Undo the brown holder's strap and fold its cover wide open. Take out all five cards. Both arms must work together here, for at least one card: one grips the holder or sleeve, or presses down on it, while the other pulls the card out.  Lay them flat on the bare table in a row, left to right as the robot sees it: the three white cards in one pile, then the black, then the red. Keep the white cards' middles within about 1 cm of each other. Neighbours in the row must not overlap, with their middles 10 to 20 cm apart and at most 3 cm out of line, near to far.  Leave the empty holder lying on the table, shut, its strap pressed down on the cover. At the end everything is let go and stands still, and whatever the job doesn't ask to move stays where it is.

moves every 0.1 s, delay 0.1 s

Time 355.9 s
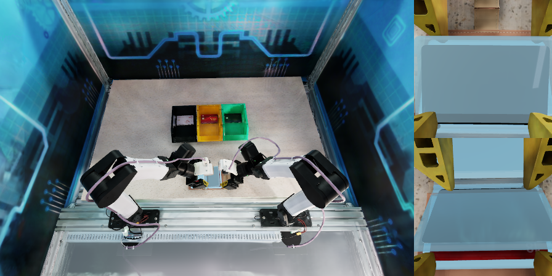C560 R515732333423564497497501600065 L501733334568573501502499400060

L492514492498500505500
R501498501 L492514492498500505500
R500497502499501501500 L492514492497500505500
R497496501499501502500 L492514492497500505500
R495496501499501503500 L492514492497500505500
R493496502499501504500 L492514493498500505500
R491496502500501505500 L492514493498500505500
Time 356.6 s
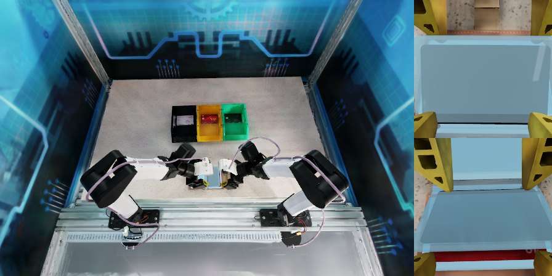C560 R514731334422563498498502600065 L501733334568573501502499400060

R492496500500500505500 L495506496499500502500
R493495499500500505500 L498498499500500500500
R495496497499499504500 L496490498499500503500
R496498495498499503500 L494482497497500505500
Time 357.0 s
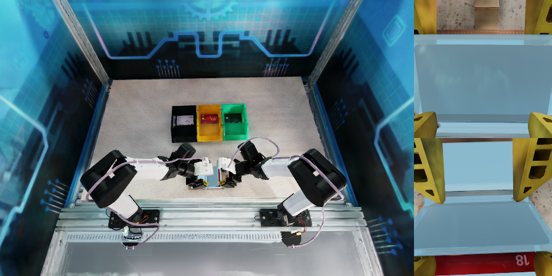C560 R512730336420560500500500600065 L501733334568574500502499400060

R497499494497499503500 L479479496498500502500
R497500493497499503500 L464481494499500498500
R498500493497498502500 L457491490498501497500
R498500492497498502500 L452499485496503494500
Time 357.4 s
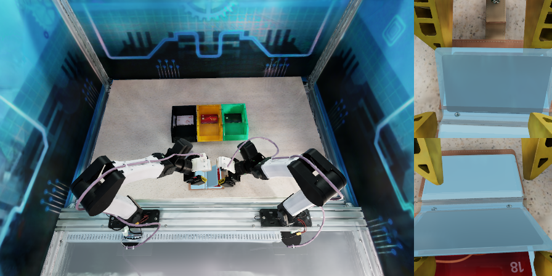C560 R511730336419559501500499600065 L495725337569572506506502400060

R499500491497498502500 L453501480495506491500
R499500492497498503500 L456498479496507489500
R493498492497498503500 L462495478497508487500
R488497491497498504500 L467494475497509487500
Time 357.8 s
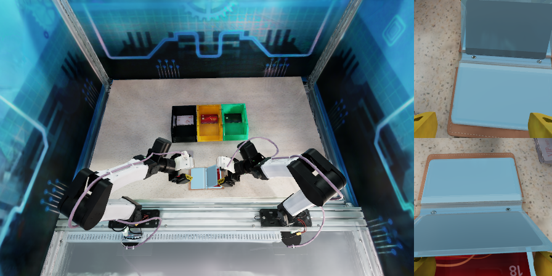C560 R510729336419558500500499600065 L479724338575565507509500400060

R485492491496498503500 L478497475496509490500
R485487494497499503500 L490499474496509492500
R483484498 L498500475496508494500
R481483499 L499501477496506496500
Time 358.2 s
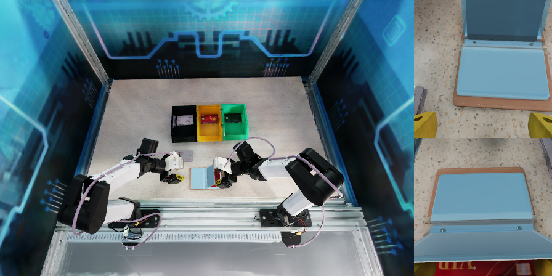C560 R505727334417556497498501600065 L476723337579562504505501400060

R477486499 L498501480495504497500
R476491499 L498501481495504497500
R475500500498502499500 L498501481495503497500
R474508501498503498500 L498501482495503497500
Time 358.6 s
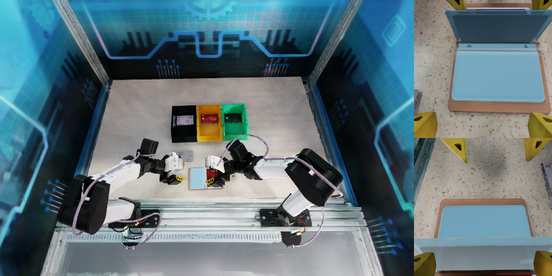C560 R496723333417555495496502600065 L476723336579561504504501400060

R476515503499503498500 L498501482495503497500
R477515504500503500500 L498501482495503497500
R487499506501503498500 L498501482495503497500
R496483507502503495500 L498502482495503497500
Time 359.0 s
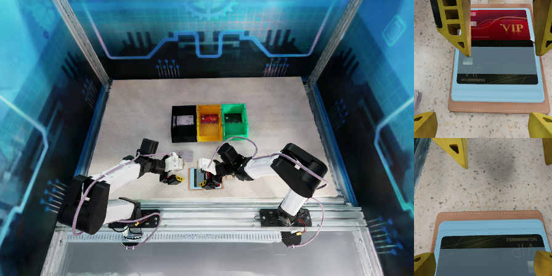C560 R490728333419558495496504600065 L476723335580561502503500400060

R500479506502502496500 L498501486496502498500
R510483503502502492500 L506499492497501497500
R519494498500501488500 L513497496499501496500
R523500498500500486500 L517496497499501496500
